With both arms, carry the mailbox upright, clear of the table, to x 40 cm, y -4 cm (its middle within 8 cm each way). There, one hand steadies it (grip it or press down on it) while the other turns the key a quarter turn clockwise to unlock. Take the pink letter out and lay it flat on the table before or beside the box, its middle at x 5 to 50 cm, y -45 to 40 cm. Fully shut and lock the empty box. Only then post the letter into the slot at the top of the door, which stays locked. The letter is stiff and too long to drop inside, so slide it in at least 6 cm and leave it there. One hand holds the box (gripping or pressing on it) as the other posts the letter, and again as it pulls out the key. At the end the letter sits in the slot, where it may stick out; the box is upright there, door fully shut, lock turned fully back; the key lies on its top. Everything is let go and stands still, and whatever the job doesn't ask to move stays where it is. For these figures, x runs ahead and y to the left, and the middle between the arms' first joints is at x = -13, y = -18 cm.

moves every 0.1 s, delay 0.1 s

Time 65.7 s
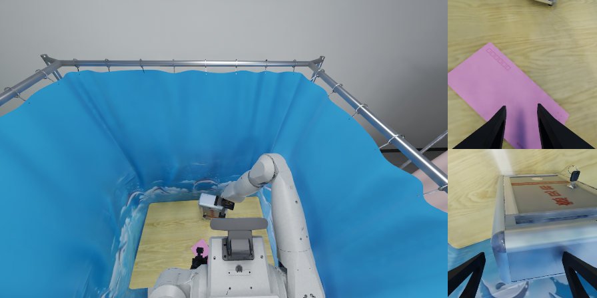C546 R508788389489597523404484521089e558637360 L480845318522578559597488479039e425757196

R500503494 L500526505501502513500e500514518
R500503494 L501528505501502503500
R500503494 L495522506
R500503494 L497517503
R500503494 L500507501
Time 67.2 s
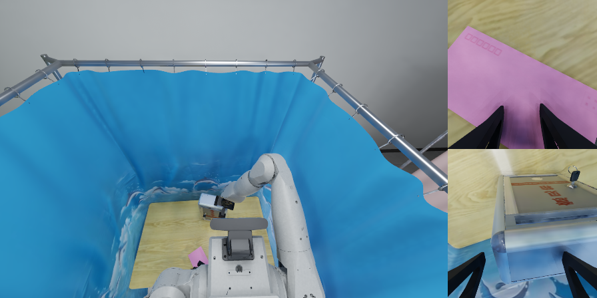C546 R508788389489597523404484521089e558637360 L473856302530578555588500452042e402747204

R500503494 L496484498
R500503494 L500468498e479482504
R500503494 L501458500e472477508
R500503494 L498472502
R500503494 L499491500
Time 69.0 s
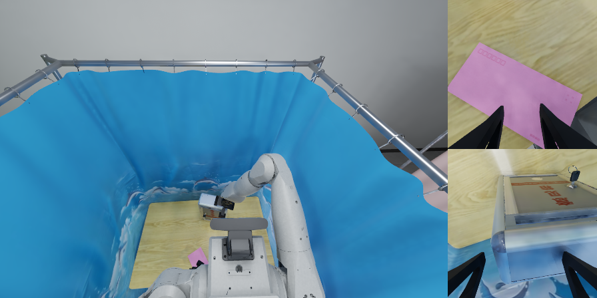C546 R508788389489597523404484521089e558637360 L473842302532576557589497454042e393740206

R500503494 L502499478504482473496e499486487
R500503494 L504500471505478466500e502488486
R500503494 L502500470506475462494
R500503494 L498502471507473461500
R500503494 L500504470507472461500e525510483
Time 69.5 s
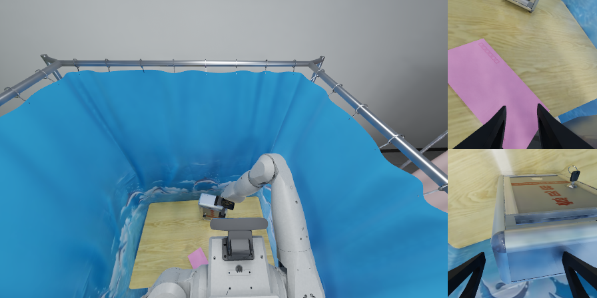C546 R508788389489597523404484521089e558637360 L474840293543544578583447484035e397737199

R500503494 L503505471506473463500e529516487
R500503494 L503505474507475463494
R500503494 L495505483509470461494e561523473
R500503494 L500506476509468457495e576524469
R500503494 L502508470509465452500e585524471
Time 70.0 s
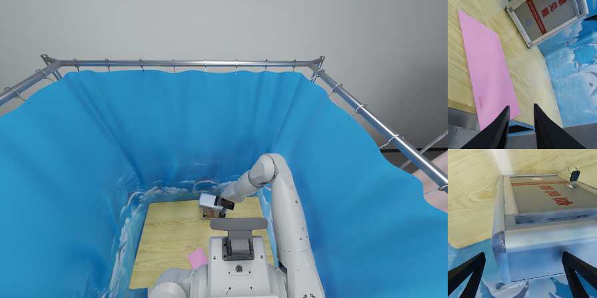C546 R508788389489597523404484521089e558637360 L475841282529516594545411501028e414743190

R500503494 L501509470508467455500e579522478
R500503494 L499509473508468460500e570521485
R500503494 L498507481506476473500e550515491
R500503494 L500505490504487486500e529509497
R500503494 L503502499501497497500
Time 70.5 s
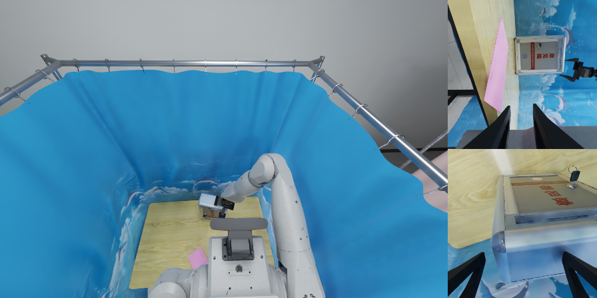C546 R508788389489597523404484521089e558637360 L476844272498500600499400500027e435749184

R500503494 L499500504
R500503494 L497501502
R500503494
R500503494
R500503494
R500503494
R500503494
R500503494
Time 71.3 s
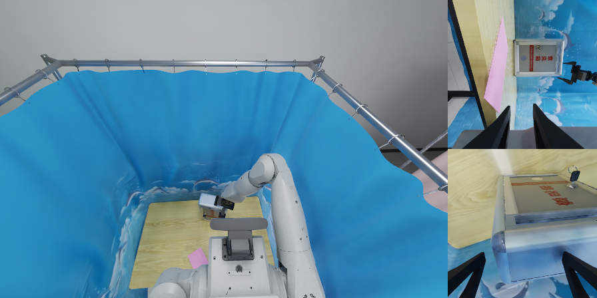C546 R508788389489597523404484521089e558637360 L475844273498500600500400500027e438751185

R500503494
R500503494
R500503494 L499515502
R500503494 L497531503
R500503494 L497534510
R500503494 L499526517
R500503494 L500512526
R500503494 L500504533
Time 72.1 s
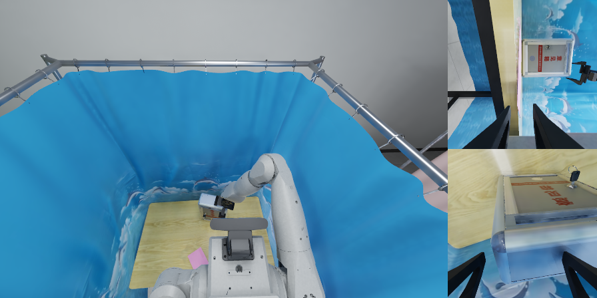C546 R508788389489597523404484521089e558637360 L474857277499500600501400500027e441758191

R500503494 L500499522501499499474
R500503494 L501498509501499499474
R500503494 L499500500500500500489e496501502
R500503494 L500501497e496500501
R500503494 L500501498
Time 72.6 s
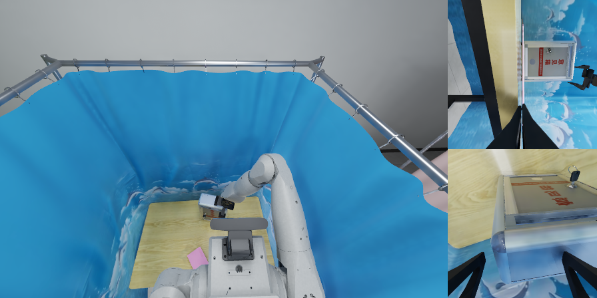C546 R508788389489597523404484521089e558637360 L474857284499499600500400499001e441760194

R500503494
R500503494 L500492499
R500503494 L500484500
R500503495 L500471505
R500503494 L499464509
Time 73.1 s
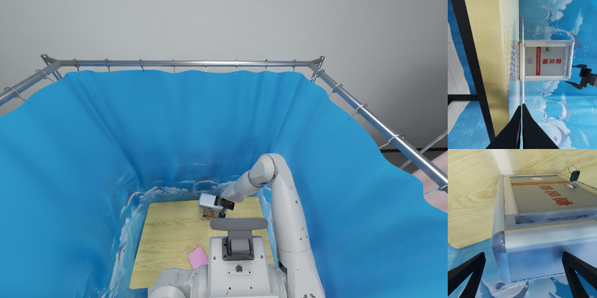C546 R508788389489597523404484521089e558637360 L474851285498500600500400500002e438758192

R500503494 L499474507
R500503494 L498491501
R500503494 L498503497
R500503494
R500503494
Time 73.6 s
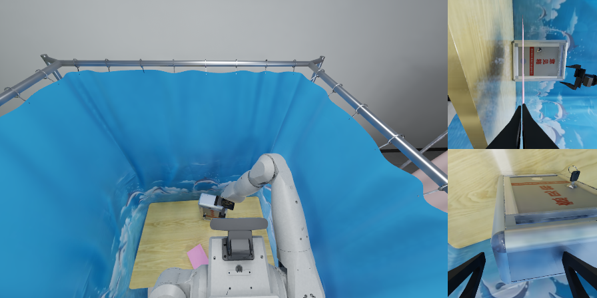C546 R508788389489597523404484521089e558637360 L474845286499499600500400499002e434754189

R500503494
R500503494
R500503494
R500503494
R500503494
R500503494
R500503494
R500503494
R500503494 L500498504500500499499e500500500
R500503494 L497494514501501497499e499500500
R500503494 L492487528502503494499e497500501
R500503494 L489478542503506491499e494499502
R500503494 L490468550504510490499e492499502
R500503494 L491460554505513491499e490498503
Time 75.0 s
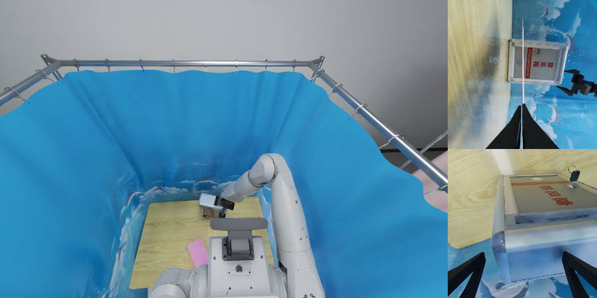C546 R508788389489597523404484521089e558637360 L470838302507497600488401498002e432754190

R500503494 L491454554505516493499e488498503
R500503494 L496448549504519496499e488497503
R500503494 L499444543504521499499e488496502
R500503494 L502443535504523502499e488496502
R500503494 L504446526503523505499e488496503
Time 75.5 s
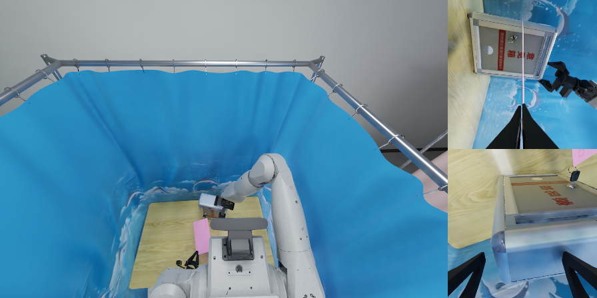C546 R508788389489597523404484521089e558637360 L467813326541490591483402498002e427753192

R500503494 L504451517502522508499e488496502
R500503494 L505458509502519509499e490496501
R500503494 L505467503501516509499e492496501
R500503494 L504477500500512508499e494497501
R500503494 L503486499500507505499e496498500
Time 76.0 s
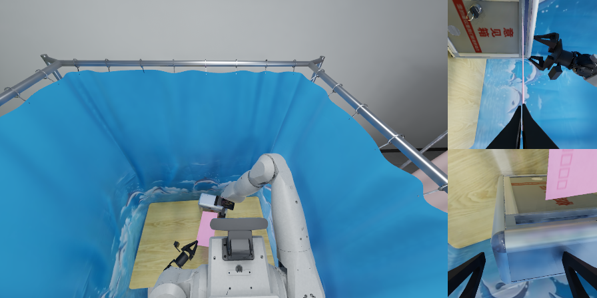C546 R508788389489597523404484521089e558637360 L468794332568498573498400499002e422752193

R500503494 L502494499500503502499e498499500
R500503494 L501499499
R500503494
R500503494
R500503494
R500503494
R500503494
R500503494
R500503494
R500503494
R500503495
R500503494
R500503494
R500503494
R500503494 L500499504
R500503495 L501498508500501500499
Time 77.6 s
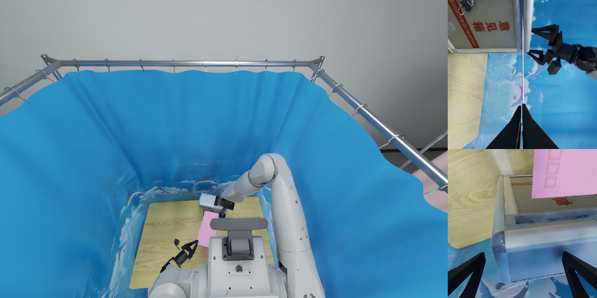C546 R508788389489597523404484521089e558637360 L469793331570500571500400500002e421752193

R500503494 L501498509
R500503494 L501497509
R500503494 L501499506
R500503494 L501500504
R500503494 L501499504e494501505
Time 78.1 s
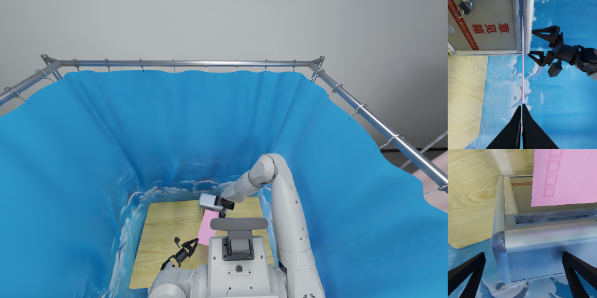C546 R508788389489597523404484521089e558637360 L469793334571500571501400500002e421753195

R500503494 L502499504e493500505
R500503494 L502500503
R500503494
R500503494
R500503494
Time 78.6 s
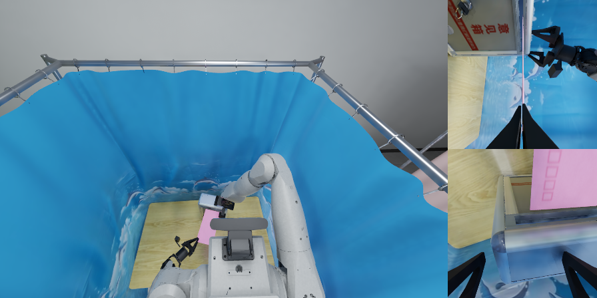C546 R508788389489597523404484521089e558637360 L469792335571500571500400500002e419753196

R500503494
R500503494
R500503494
R500503494
R500503494
R500503494
R500503494
R500503494
R500503494
R500503494 L500502502
R500503494 L501503504
R500503494 L501502506
R500503494 L501500506
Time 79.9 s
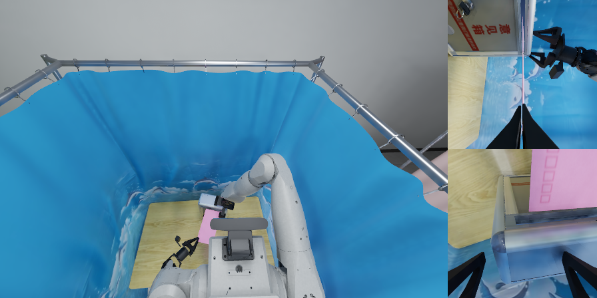C546 R508788389489597523404484521089e558637360 L470793336571500571500400500002e419754197

R500503494 L501499507
R500503494 L502500507
R500503494 L503499510
R500503495 L503499513
R500503494 L505499521
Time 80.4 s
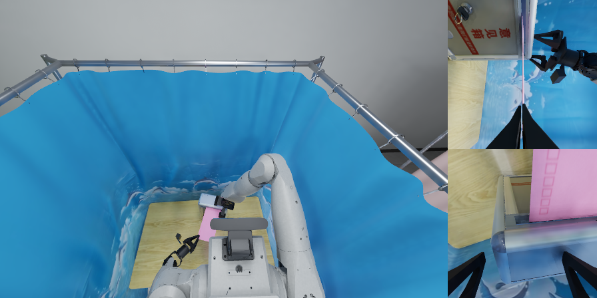C546 R508788389489597523404484521089e558637360 L470793341570501571501400500002e419758201

R500503494 L507499527e498516523
R500503494 L508498532e498518527
R500503495 L506498533
R500503494 L504499530503500500500
R500503494 L505501527504500499500
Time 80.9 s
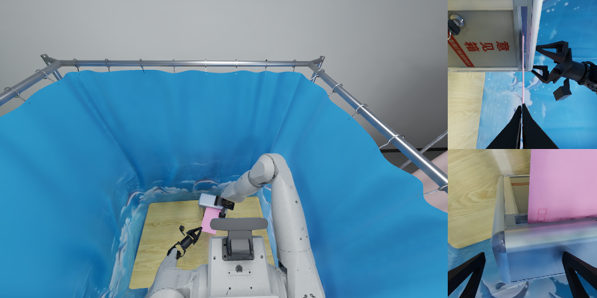C546 R508788389489597523404484521089e558637360 L473794355570500571500400499001e420765212

R500503494 L504505516506500499500
R500503494 L502508508508500498500
R500503494 L500510504508500498500
R500503494 L500510502507500499499
R500503494 L500506501503500500499
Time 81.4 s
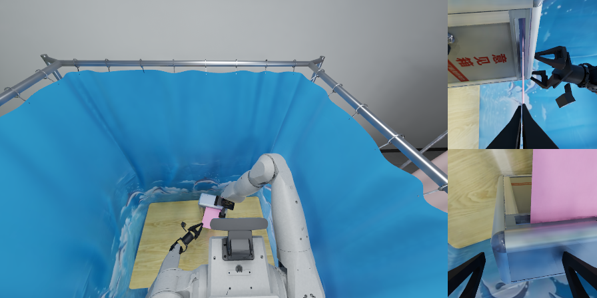C546 R508788389489597523404484521089e558637360 L474798359571489570497401487002e422769219

R500503494 L500502502
R500503494 L500500500
R500503494
R500503494
R500503494
R500503495
R500503494
R500503494
R500503494
R500503494
R500503494
R500503494
R500503494 L500500500500500500540
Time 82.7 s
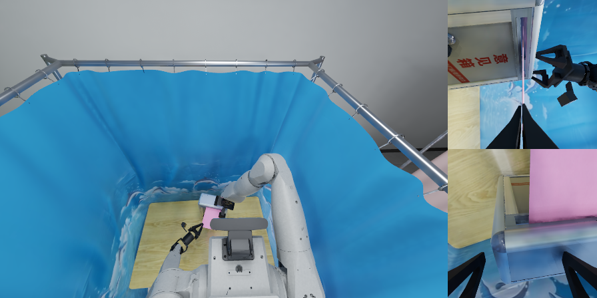C546 R508788389489597523404484521089e558637360 L474798360571488570497401486001e422770219

R500503494 L500500501500500500540
R500503494 L500499500501500499534
R500503494 L500500500501500500514
R500503495
R500503494
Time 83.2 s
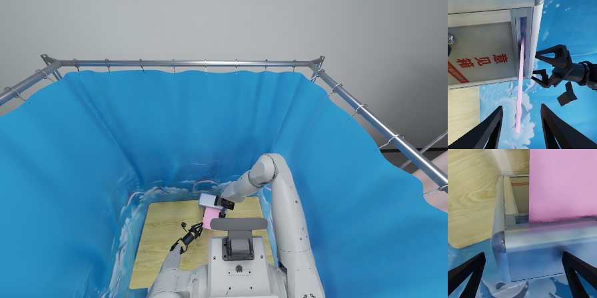C546 R508788389489597523404484521089e558637360 L475798360571488570497401486045e421770219

R500503494
R500503494
R500503494 L488506495
R500503494 L476512489
R500503494 L469525498499499500500
R500503494 L469538507
R500503494 L485540524493496497492
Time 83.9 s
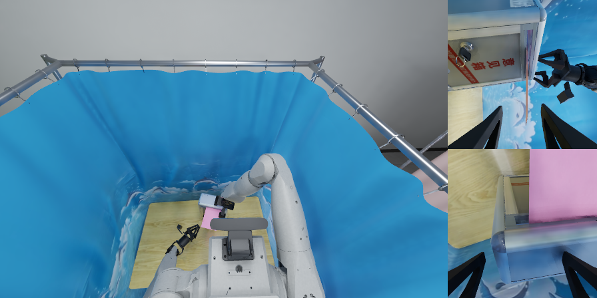C546 R508788389489597523404484521089e558637360 L464807358569488571497401487045e422770221

R500503494 L500532538491492492492
R500503494 L510527543490489489487
R500503494 L516530542489489488492
R500503494 L516520538493493492494
R500503494 L517509533496496495500
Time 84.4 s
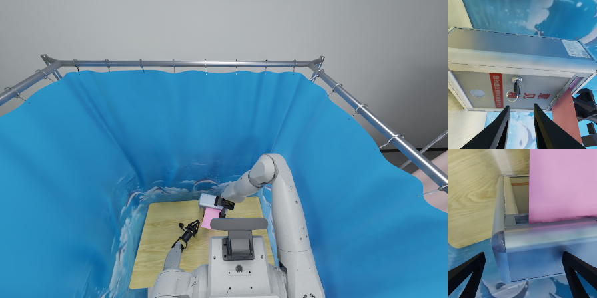C546 R508788389489597523404484521089e558637360 L465824377556493583483401503028e432779233

R500503494 L516497524
R500503494 L514494517
R500503494 L515495510
R500503494 L517497507
R500503494 L512498503500500500474
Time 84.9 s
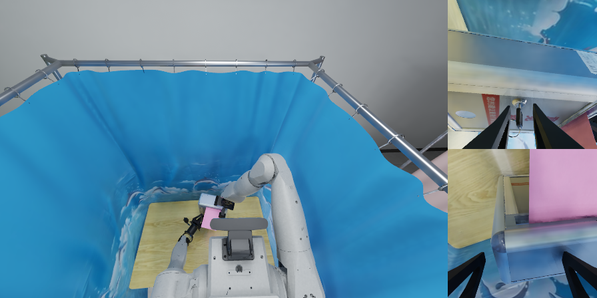C546 R508788389489597523404484521089e558637360 L472822385554493584481402504027e439782240

R500503494 L505498501501500500474
R500503494 L501498500501500500489
R500503495
R500503494
R500503494
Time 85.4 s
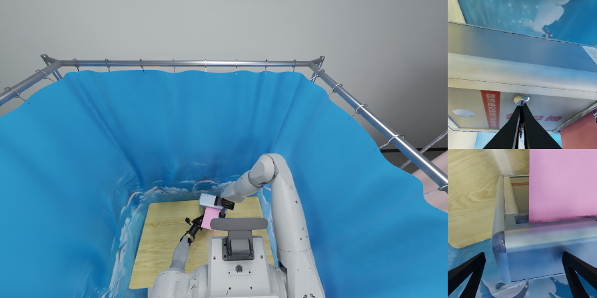C546 R508788389489597523404484521089e558637360 L473822385554492584482402503005e440782239

R500503494 L500500497
R500503494 L499501494
R500503494 L497500489
R500503494 L496499484
R500503494 L496499481
R500503495 L496500480
R500503495 L494495491
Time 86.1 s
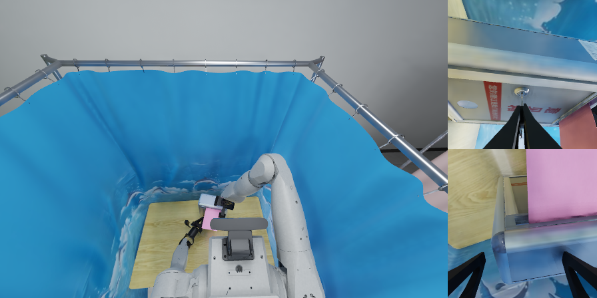C546 R508788389489597523404484521089e558637360 L473822379554493584482402503005e439781235

R500503495 L490488501
R500503495 L488485511
R500503495 L489483517
R501503495 L495489514
R501503496 L498492511
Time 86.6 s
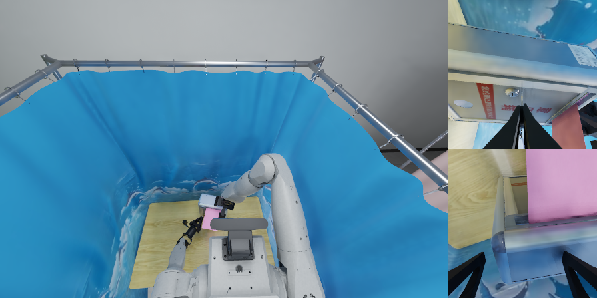C546 R508788389489597523404484521089e558637360 L469818381555493584482402503005e437781234

R500503495 L499496505
R500503495 L499497503
R500503495 L499498503
R501503495 L499498503
R500503495 L499497503
R500503495 L499497503
R500503495 L499498502
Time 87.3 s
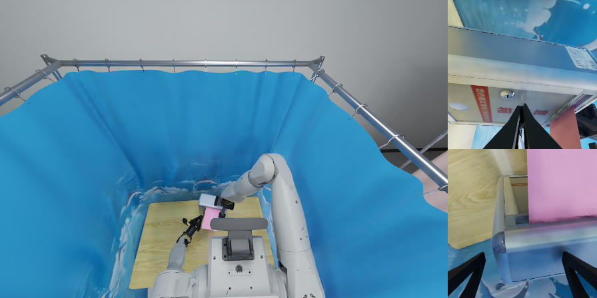C546 R508788389489597523404484521089e558637360 L469818382555493583482402504005e437781235

R500503495 L499498502
R500503495 L499498501
R500503495 L499498501
R500503495
R500503495
R500503495
R500497496 L495487494501500505497
R500490497 L491475488502500510496
R500484498 L492456488505501519497
R499480505 L497451490505501527497
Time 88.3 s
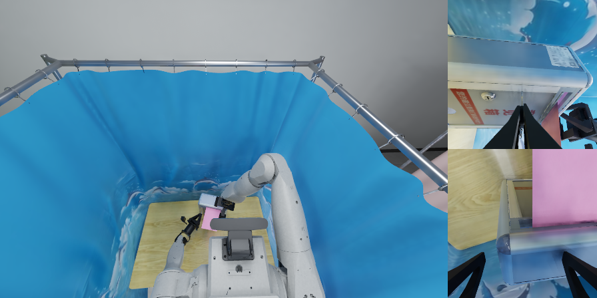C546 R510788385491598519403488520089e558635359 L466806382555498584496400500005e432778232

R500477507502501502500 L502443492506501529497
R503475506503501502500 L502441494507501529497
R505475501503501502500 L505450500507502529497
R505476499503501502500e516482491 L507459506507501530497
R504477498502501502500e517482491 L513478520507501531497
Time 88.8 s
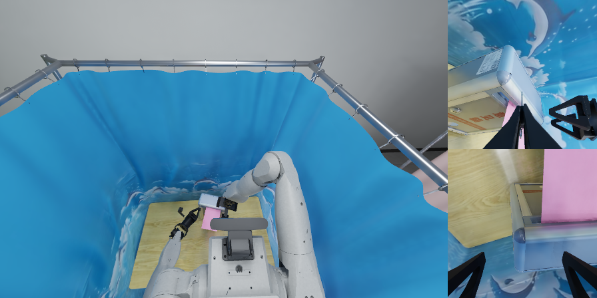C546 R514780381492598518403488521089e562628356 L466780382550519585549413491005e420774231

R505477499503501503500 L522490530507502532497
R506476499503501502500 L522498534506501530497
R502482504503501502500 L512498524505500519496
R502482505503501502500 L511499523505501518496
R499486506503500502500 L507505515502500515497
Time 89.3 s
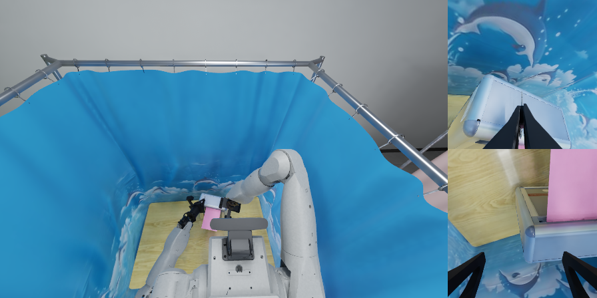C546 R517774377492598518403488521089e567622352 L474776396539530587581444483005e415775247

R501484501503500502500 L509510509501501509497
R504480501503501502500 L503509508502500506496
R506476499503501502500 L503517504500500505497
R505476499503500503500 L504520500
R501482503503500502500 L501514499498500501521
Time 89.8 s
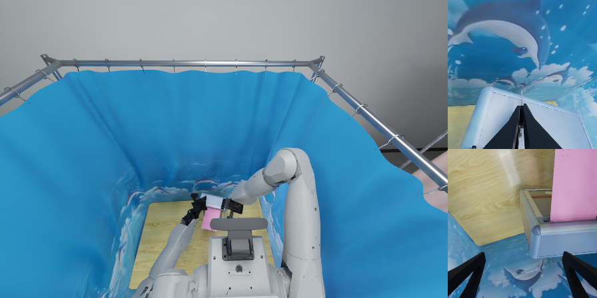C546 R521768372492598517403488521089e570617349 L477780400536532588586453482005e415776253

R497488508503501502500 L501509498499500500521
R495492510504501502500 L502507496499501500515
R495494509503500502500 L502506496
R496494509503500502500 L501506497
R496494509503500502500 L501507497
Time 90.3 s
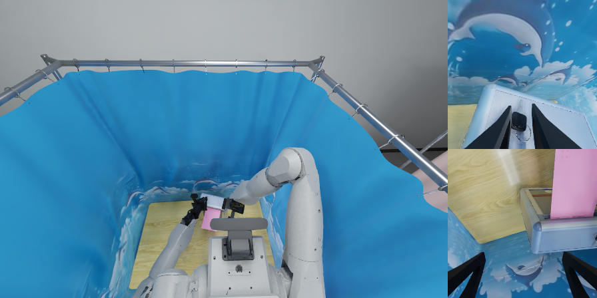C546 R522766372492598519403488521089e571615347 L476781400536532588586453482024e415776253

R497496506 L501505498
R498497505 L501498497
R499497504 L500491497
R499498502 L498480490
L496472484
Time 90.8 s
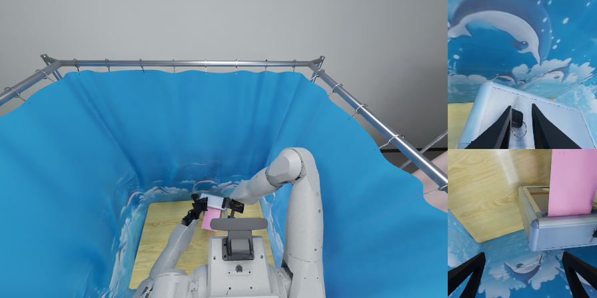C546 R521766374491598520403486521089e571615347 L477778398537533587586453481024e414775250

L492475471
L491482461
L492493463
L494498469
L496500484
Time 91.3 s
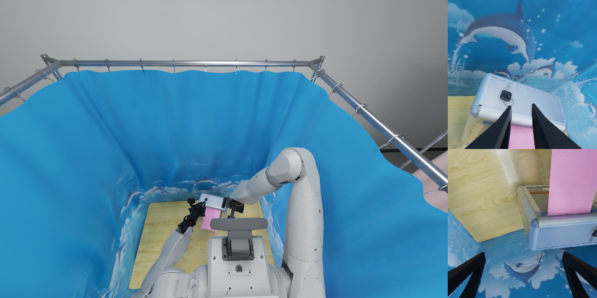C546 R521766374491598520403486521089e571615347 L475770382537533587586453481024e410771240

L497498495
L499498501
L498499502
L498498501
L499498501
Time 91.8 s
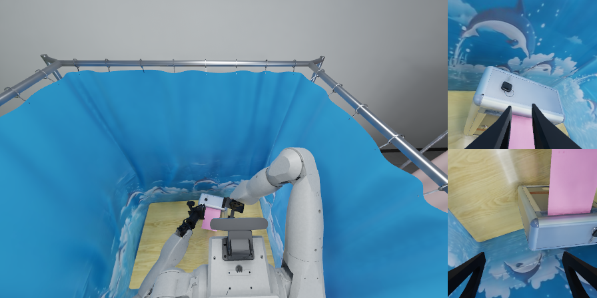C546 R521766374491598520403486521089e571615347 L474770381537533587586453481024e409769237

L499499501
hold
hold
hold
hold
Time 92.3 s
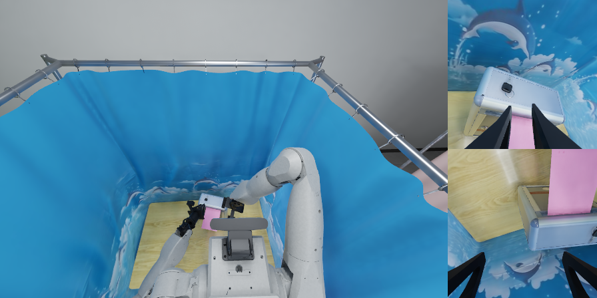C546 R521766374491598520403486521089e571615347 L474770381537533587586453481024e408769237

hold
hold
hold
hold
hold
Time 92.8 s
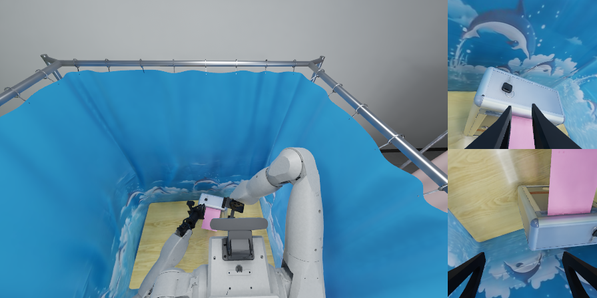C546 R521766374491598520403486521089e571615347 L474770381537533587586453481024e408769237

done
